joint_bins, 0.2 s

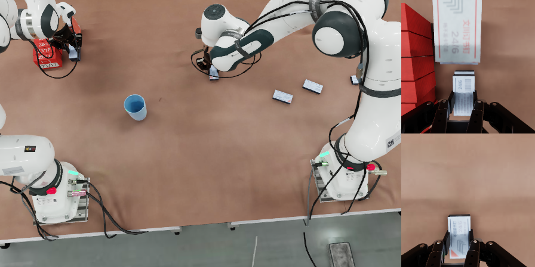R joints 29 35 16 -112 -16 145 54, 421 -89 21, 0 -1 -100, 5 -100 1, 35. L joints -3 26 0 -124 1 149 -6, 561 503 35, 0 0 -100, 5 -100 0, 34. Camera -277 4 1184, 34 -2 -94, -8 -100 -1

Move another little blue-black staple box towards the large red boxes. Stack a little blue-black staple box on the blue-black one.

126 122 130 125 130 124 126 166 128 119 128 127 128 120 128 141
